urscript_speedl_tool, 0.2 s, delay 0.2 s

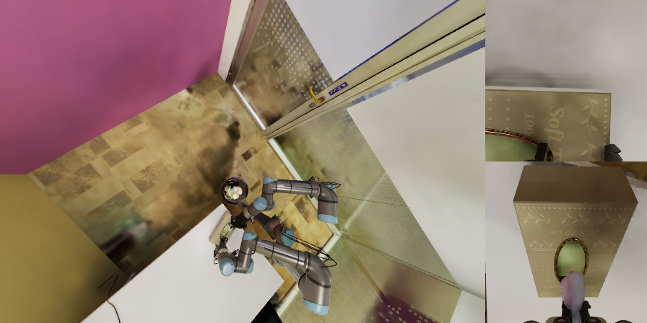R 242 1023 -365, -42 65 -64, 84 0 -54, 9. L 163 1105 -488, 0 100 0, -56 0 -83, 53. Camera 1909, 29 95 9, 96 -29 0

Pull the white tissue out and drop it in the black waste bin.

speedl(in_tool([-0.001, 0.000, -0.002, 0.00, 0.00, 0.00]), a=5) # right
rq_move(254) # right
speedl(in_tool([0.000, 0.000, 0.000, 0.00, 0.00, 0.00]), a=5) # left
rq_move(218) # left
